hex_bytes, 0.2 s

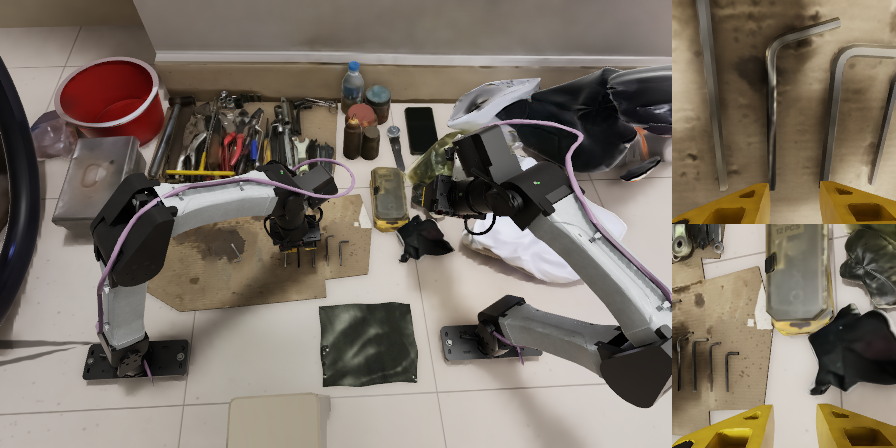R 195 641 416, -29 83 48, 95 31 3, 18. L -73 808 400, 8 100 4, 99 -8 12, 22. Camera 863, 1 87 49, 100 -1 0

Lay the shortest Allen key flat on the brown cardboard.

800800800800800800CE08B45687E78158245E2AFD
